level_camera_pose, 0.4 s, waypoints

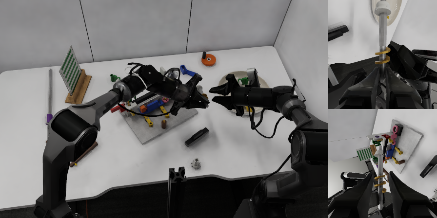R 167 823 626, -76 48 44, 34 87 -36, 28. L 125 812 587, 83 56 2, 51 -76 40, 10. Camera 1039, 0 82 57, 100 0 0
R542706407424548544534587464028 L531703397583556502551424540010

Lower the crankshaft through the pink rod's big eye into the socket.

R541705406422547543533587465029 L531703397582557502551424540000
